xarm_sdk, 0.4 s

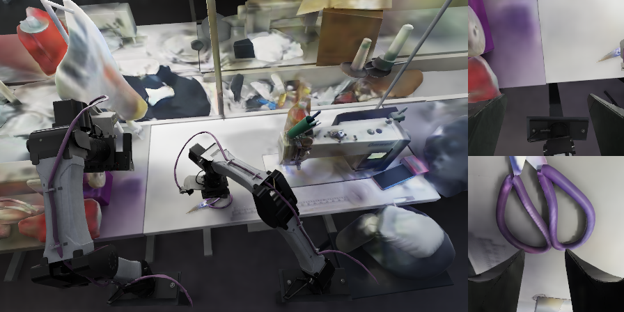R 319 28 39, -8 7 -99, 97 21 -6, 44. L 280 326 306, 48 0 -88, 2 -100 1, 87. Camera -89 -13 901, 56 -1 -83, -2 -100 -1
right.set_servo_cartesian([318.7, 27.6, 39.3, -176.5, -4.8, 102.1])
right.set_gripper_position(425)
left.set_servo_cartesian([280.1, 326.1, 306.1, 179.2, -28.8, 1.4])
left.set_gripper_position(850)

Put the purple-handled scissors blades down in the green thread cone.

right.set_servo_cartesian([326.3, 29.5, 55.8, -176.3, -1.9, 64.4])
right.set_gripper_position(426)
left.set_servo_cartesian([280.2, 326.1, 306.2, 179.1, -28.8, 1.4])
